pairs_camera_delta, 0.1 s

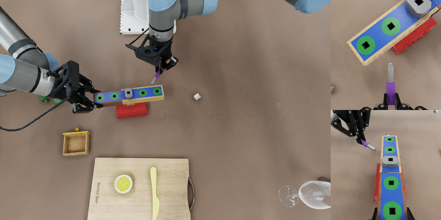R -233 -37 774, 61 22 76, 15 91 -38, 49. L -22 -154 841, -5 48 87, -88 -43 19, 15. Camera 803, 4 -39 -92

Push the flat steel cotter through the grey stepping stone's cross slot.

R: position x=+0 y=+0 z=+0 grip=-41 | L: position x=-64 y=+17 z=+4 rotation rx=-1.4 ry=-8.6 rz=-17.4 grip=-15
